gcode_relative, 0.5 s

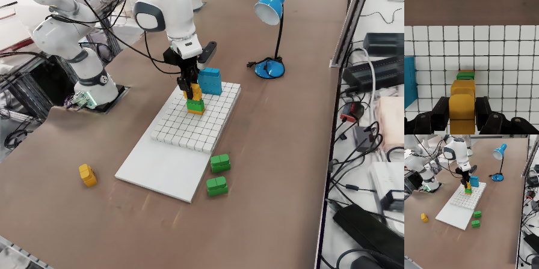R 491 -1 144, 0 -1 -100, 0 -100 1, 31. Camera 857 -626 722, -33 57 -75, 92 37 -12

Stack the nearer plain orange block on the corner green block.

G91 G1 X0.3 Y-0.4 Z-14.4 A0.0 B0.0 C0.0 S0.0
